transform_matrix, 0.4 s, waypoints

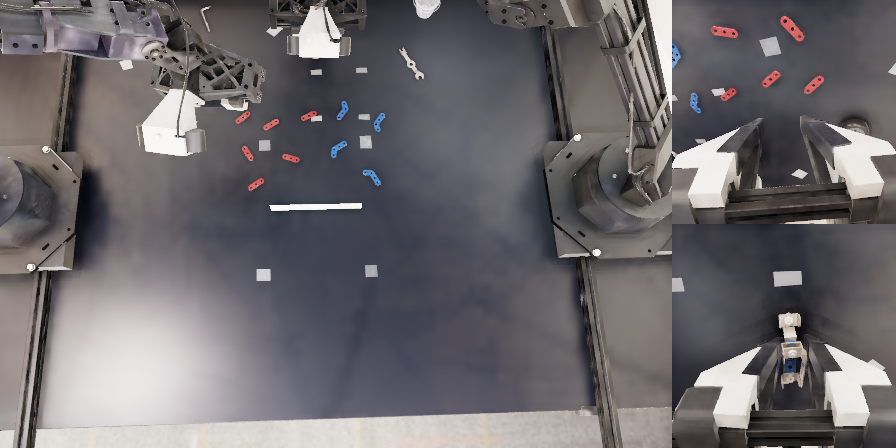R 294 -2 18, 0 6 -100, 0 100 6, 15. L 138 113 101, 10 -29 -95, 22 94 -26, 27. Camera -232 -22 785, 25 -1 -97, -3 -100 0
right matrix: -1.000 -0.001 0.000 0.294 -0.001 0.998 0.060 -0.002 0.000 0.060 -0.998 0.018; gripper: 0.015
left matrix: -0.970 0.221 0.104 0.138 0.184 0.941 -0.286 0.113 -0.161 -0.258 -0.953 0.101; gripper: 0.027

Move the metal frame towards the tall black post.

right matrix: -1.000 -0.003 0.003 0.296 -0.003 0.998 0.070 -0.001 -0.004 0.070 -0.998 0.022; gripper: 0.000
left matrix: -0.808 0.589 0.000 0.166 0.589 0.808 -0.018 0.135 -0.010 -0.014 -1.000 0.058
